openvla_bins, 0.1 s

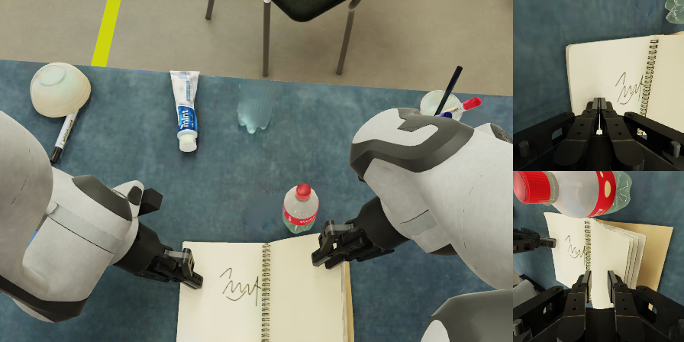R 110 133 934, -58 50 64, 81 24 54, 20. L -107 178 997, 63 50 60, 76 -25 -60, 1. Camera 1008, 0 -41 -91

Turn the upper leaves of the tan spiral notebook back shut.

128 128 128 128 128 128 61 128 128 128 128 128 128 1
